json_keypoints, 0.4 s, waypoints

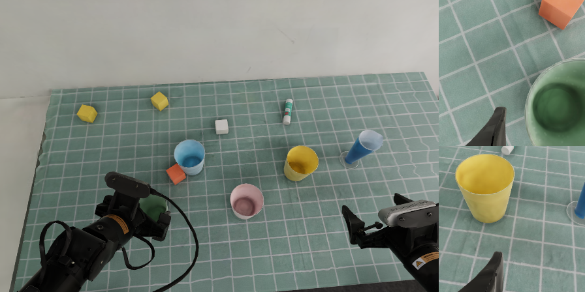R 203 -278 145, 80 6 -60, 13 -99 8, 100. L 242 190 93, 45 -19 -87, -39 -92 0, 92. Camera 95 41 694, 43 -3 -90, -7 -100 0
{"right": {"points": [107.6, -284.9, 216.6, 195.5, -218.5, 139.8, 211.5, -337.4, 149.7]}, "left": {"points": [188.5, 212.5, 197.4, 220.9, 138.3, 92.8, 264.1, 241.2, 92.6]}}

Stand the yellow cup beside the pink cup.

{"right": {"points": [245.3, -212.9, 239.7, 281.0, -137.1, 134.8, 319.3, -251.3, 134.4]}, "left": {"points": [159.6, 285.4, 251.8, 232.2, 227.4, 154.9, 229.7, 347.8, 155.9]}}
